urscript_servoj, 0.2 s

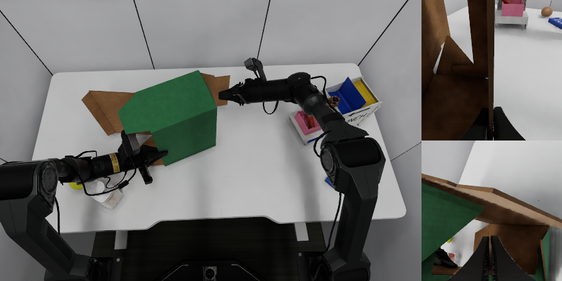R joints 8 128 -95 74 60 -49, 476 -47 180, 20 88 -44, 41 -48 -78, 0. L joints 3 111 -36 78 -65 -19, 325 133 110, 37 -86 -34, -92 -40 1, 2. Camera 1 -1 880, 42 -1 -91, -1 -100 0
servoj([0.1463, 2.2318, -1.6554, 1.2873, 1.0455, -0.8467]) # right
rq_move(255) # right
servoj([0.0540, 1.9353, -0.6290, 1.3647, -1.1296, -0.3370]) # left
rq_move(249) # left

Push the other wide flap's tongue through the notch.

servoj([0.0599, 2.3042, -1.6648, 1.3313, 1.0897, -0.9298]) # right
rq_move(255) # left
